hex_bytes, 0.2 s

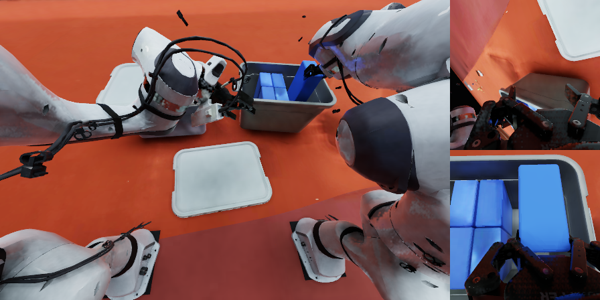R 458 381 655, 5 82 57, 100 0 -8, 68. L 80 350 353, 74 66 8, -64 68 36, 88. Camera 694, 2 86 50, 100 -2 0

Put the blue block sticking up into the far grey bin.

7257FB932800800800ACE80080080080080080000D
